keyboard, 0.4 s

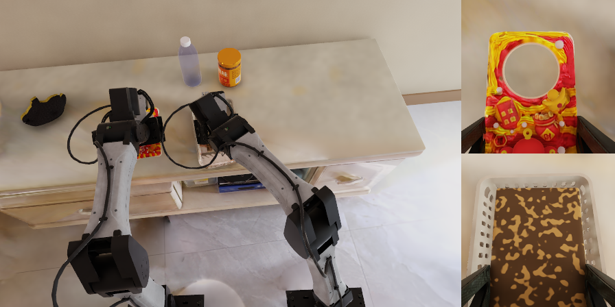R -55 733 467, -12 77 63, 98 1 17, 75. L -252 704 433, -10 83 55, 99 0 17, 73. Camera 956, -2 89 46, 100 2 0

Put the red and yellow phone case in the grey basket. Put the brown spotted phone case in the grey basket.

R> a2 f39 w10 x12 L> x11
